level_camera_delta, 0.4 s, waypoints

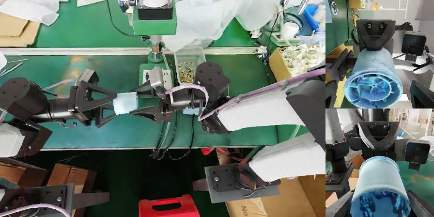R -64 388 199, -99 1 -10, -10 1 99, 51. L -112 387 192, 99 0 11, 0 -100 1, 75. Camera 580, 1 90 43, 100 -2 0

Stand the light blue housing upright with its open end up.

R510504501499501494497 L449504496500492504501
